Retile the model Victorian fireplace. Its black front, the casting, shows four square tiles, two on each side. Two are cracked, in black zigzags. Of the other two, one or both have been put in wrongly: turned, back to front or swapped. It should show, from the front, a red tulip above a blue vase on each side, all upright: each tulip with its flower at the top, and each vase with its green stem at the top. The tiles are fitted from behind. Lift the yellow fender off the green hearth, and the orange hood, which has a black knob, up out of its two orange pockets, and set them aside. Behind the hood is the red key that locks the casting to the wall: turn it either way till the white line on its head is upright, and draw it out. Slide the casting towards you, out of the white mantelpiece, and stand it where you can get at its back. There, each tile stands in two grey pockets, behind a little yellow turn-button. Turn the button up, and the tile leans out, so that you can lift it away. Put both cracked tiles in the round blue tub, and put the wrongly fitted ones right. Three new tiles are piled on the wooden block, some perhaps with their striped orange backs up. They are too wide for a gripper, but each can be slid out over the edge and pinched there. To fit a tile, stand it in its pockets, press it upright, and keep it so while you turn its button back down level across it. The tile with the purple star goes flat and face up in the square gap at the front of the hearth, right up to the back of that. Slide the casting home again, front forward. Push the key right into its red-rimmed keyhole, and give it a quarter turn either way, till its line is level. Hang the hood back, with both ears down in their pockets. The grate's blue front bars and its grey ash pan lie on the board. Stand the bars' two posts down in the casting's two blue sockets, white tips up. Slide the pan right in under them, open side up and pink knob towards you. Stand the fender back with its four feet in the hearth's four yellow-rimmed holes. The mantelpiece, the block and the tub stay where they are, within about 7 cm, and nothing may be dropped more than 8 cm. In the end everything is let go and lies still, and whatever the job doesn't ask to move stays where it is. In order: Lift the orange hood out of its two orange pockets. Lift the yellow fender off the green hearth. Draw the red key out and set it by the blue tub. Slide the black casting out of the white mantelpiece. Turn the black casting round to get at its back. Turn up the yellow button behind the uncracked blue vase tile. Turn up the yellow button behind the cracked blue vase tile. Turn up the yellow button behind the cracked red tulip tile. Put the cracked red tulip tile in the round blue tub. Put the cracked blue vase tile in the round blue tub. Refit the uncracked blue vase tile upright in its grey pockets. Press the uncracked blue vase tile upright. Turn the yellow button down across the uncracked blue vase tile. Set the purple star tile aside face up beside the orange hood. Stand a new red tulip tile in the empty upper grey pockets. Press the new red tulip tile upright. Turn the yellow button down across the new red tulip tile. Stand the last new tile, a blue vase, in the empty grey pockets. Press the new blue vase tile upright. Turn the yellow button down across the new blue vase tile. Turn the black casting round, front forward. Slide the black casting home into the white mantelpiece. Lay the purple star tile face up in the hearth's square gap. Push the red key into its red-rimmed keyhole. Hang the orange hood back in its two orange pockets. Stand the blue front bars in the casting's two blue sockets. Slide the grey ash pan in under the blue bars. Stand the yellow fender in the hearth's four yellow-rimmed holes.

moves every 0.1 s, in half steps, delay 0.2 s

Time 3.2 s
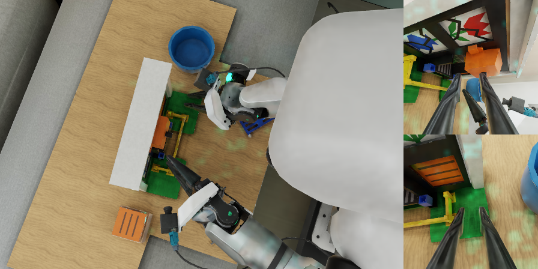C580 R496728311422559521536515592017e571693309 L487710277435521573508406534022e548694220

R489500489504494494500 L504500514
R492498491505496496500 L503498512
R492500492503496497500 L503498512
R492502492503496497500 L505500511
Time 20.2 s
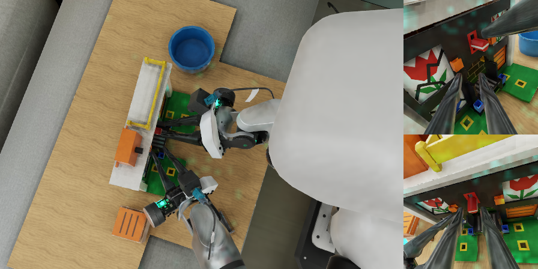C580 R486705292407535508521536591020e567693300 L483712283449508586585519549021e522687215

R499506498496500502500e498500510 L501506502497504503500
R499506498497500503500e498500510 L502506504497504503500
R499504498 L502506504497504503500
R498504496498502501500 L500506504497504503500
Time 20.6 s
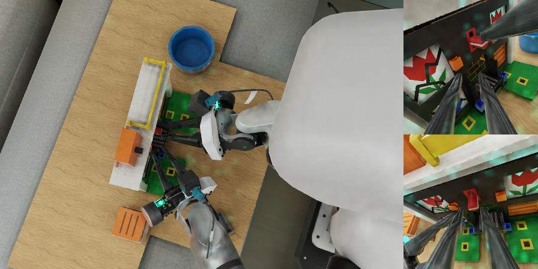C580 R486706291406534508522538590020e567693300 L483713283451508587585523547021e522687215

R498504496 L502504504
L503502503
hold
hold
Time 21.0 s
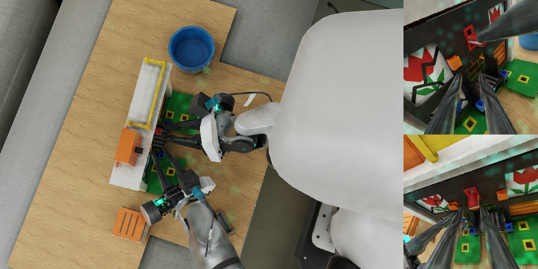C580 R486707291406534509522538590020e567693300 L483714283452508587586525545021e521686216

hold
R494504500502498504500 L503502501498502501479
R487506501 L501502502498502501479
R486506504503498503500 L500500500500502500491
R490502502
